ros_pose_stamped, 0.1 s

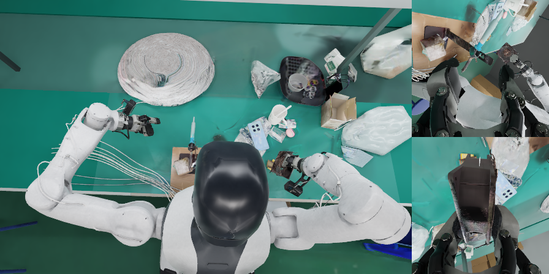R 265 -334 240, 24 17 -96, 37 89 25, 47. L 399 269 293, 15 -77 -62, 39 -53 75, 52. Camera 20 40 1330, 31 0 -95, 4 -100 1
right_pose: {position: {x: 0.2655, y: -0.3341, z: 0.2398}, orientation: {x: 0.204, y: 0.967, z: 0.110, w: 0.102}}
right_gripper: {position: 0.0467}
left_pose: {position: {x: 0.3992, y: 0.2695, z: 0.2933}, orientation: {x: 0.875, y: 0.211, z: -0.019, w: 0.435}}
left_gripper: {position: 0.0523}

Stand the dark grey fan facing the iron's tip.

right_pose: {position: {x: 0.2821, y: -0.2704, z: 0.2393}, orientation: {x: 0.071, y: 0.992, z: 0.076, w: 0.067}}
right_gripper: {position: 0.0012}
left_pose: {position: {x: 0.3992, y: 0.2695, z: 0.2934}, orientation: {x: 0.875, y: 0.211, z: -0.018, w: 0.435}}
left_gripper: {position: 0.0521}
